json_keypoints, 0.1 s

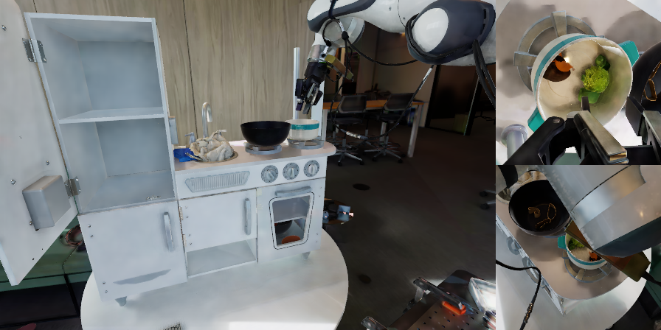R 685 -71 362, 1 39 -92, -18 91 38, 42. Camera -5 536 453, 83 -45 -31, -48 -87 -3
{"arm": {"points": [683.8, -117.0, 473.2, 690.0, -98.8, 350.8, 679.1, -42.7, 374.1]}}

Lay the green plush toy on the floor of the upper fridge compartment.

{"arm": {"points": [684.1, -103.4, 434.1, 690.4, -78.9, 313.4, 677.2, -29.0, 336.1]}}
